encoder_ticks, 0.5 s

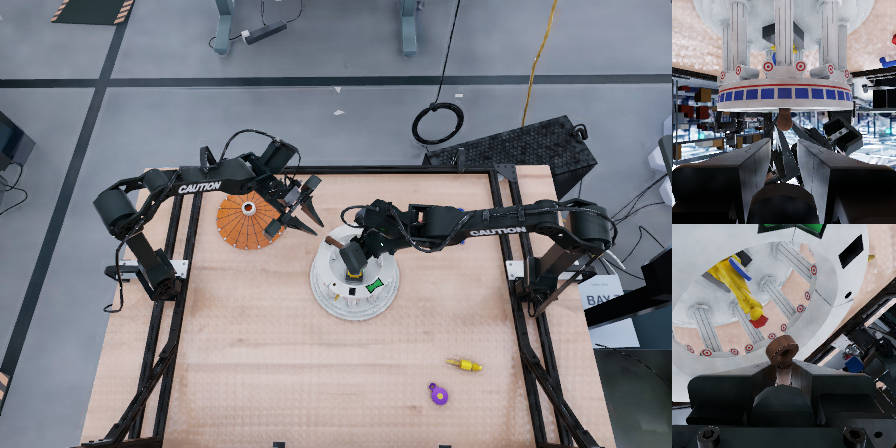R joints -9 97 66 -14 -2 42, 61 -2 162, 7 71 -70, -67 55 50, 13. L joints 39 100 59 -14 65 54, 111 71 172, -55 -75 -36, 81 -59 1, 22. Camera -265 1 1040, 41 3 -91, 1 -100 -2
1950,3147,2800,1892,2026,2528,13,2495,3186,2723,1890,2787,2660,22

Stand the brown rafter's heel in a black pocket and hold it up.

1950,3149,2801,1890,2025,2528,0,2452,3207,2710,1992,2759,2582,22
